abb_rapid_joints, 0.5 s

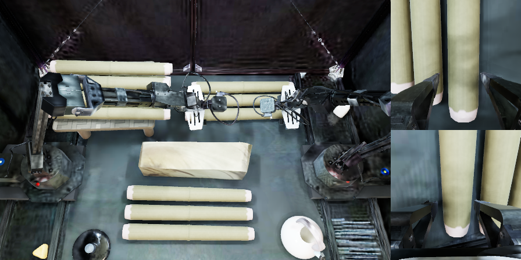R joints -54 -8 58 -14 23 -43, 227 -324 27, 29 9 -95, 95 3 30, 51. L joints 20 29 3 19 32 6, 220 -34 47, 31 -37 -88, -95 -4 -32, 55. Camera -303 17 959, 44 -2 -90, -1 -100 2
T_ROB_R: MoveAbsJ [-53.7,-8.1,58.4,-14.1,22.8,-43.1], vmax, fine, tool0;
T_ROB_R: g_MoveTo 51.2;
T_ROB_L: MoveAbsJ [20.1,29.2,2.7,18.9,32.1,6.0], vmax, fine, tool0;
T_ROB_L: g_MoveTo 55.0;

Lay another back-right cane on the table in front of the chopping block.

T_ROB_R: MoveAbsJ [-53.8,-8.1,58.5,-14.1,22.8,-43.0], vmax, fine, tool0;
T_ROB_R: g_MoveTo 50.4;
T_ROB_L: MoveAbsJ [20.0,30.4,3.0,18.9,32.2,6.0], vmax, fine, tool0;
T_ROB_L: g_MoveTo 53.9;
